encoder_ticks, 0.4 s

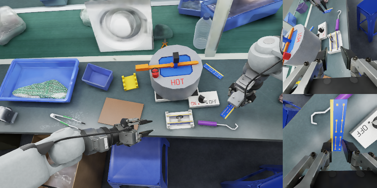R joints -120 -51 76 89 24 15 -69, 482 -216 72, -4 4 -100, 63 78 1, 25. L joints 64 25 -15 -138 -52 -6 14, 352 105 160, 42 -69 -59, -87 -13 -47, 28. Camera 141 34 850, 44 15 -89, 8 -99 -12
677,1464,2908,3065,2323,2218,1258,25,2777,2336,1880,481,1459,1980,2209,28

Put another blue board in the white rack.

664,1434,2914,3000,2508,2127,1208,0,2958,2376,1607,479,1550,2058,2196,28
